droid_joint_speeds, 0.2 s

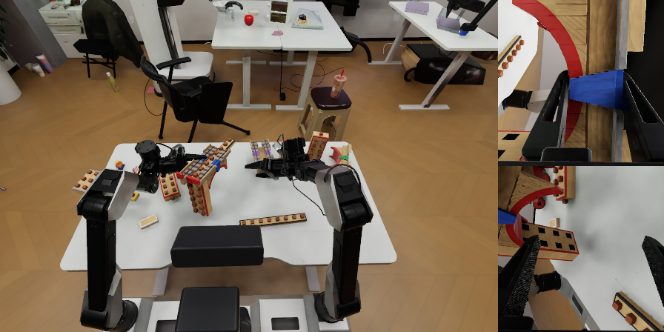R joints 14 119 -78 6 51 32, 415 -99 146, 27 86 -44, 19 -49 -85, 85. L joints -10 131 -70 -61 -75 -101, 427 78 191, 11 -99 -2, 20 1 98, 38. Camera -86 -54 804, 62 -4 -78, -4 -100 1

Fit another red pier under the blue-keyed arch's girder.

[-0.06, -0.11, -0.02, 0.16, -0.61, -0.34, 0.10, 0.15, -0.01, -0.16, 0.23, 0.04, 0.27, 1.00]
